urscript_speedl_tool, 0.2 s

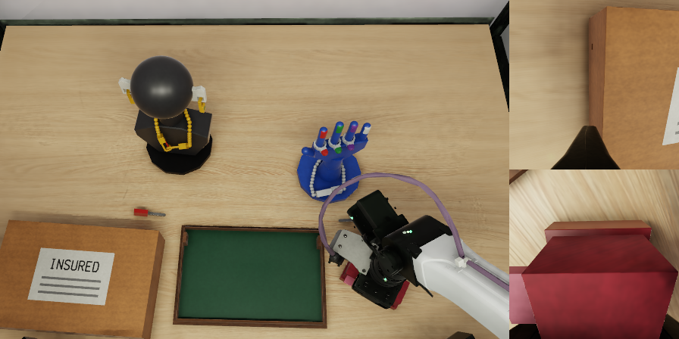R 219 849 156, 0 100 -1, 52 1 86, 49. L -460 762 171, 24 97 12, 97 -23 -7, 0. Camera 871, 1 92 40, 100 -1 0

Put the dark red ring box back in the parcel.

speedl(in_tool([0.000, -0.001, -0.058, -0.10, 0.19, 0.00]), a=5) # right
rq_move(149) # right
speedl(in_tool([0.000, 0.000, 0.000, 0.00, 0.00, 0.00]), a=5) # left
rq_move(255) # left
